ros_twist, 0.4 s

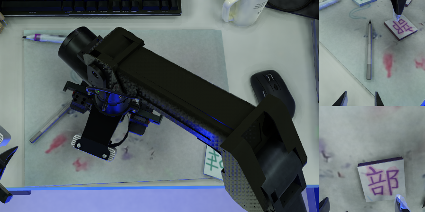R 301 3 45, 2 -1 -100, 36 93 0, 65. L 237 183 70, 59 -54 -60, -67 -74 1, 27. Camera -2 -1 874, 37 -9 -93, -1 -100 9

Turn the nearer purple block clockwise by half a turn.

right_twist: {linear: {x: 0.009, y: 0.032, z: -0.002}, angular: {x: -0.01, y: 0.00, z: 0.20}}
right_gripper: {position: 0.065}
left_twist: {linear: {x: 0.000, y: 0.000, z: 0.000}, angular: {x: 0.00, y: 0.00, z: 0.00}}
left_gripper: {position: 0.027}
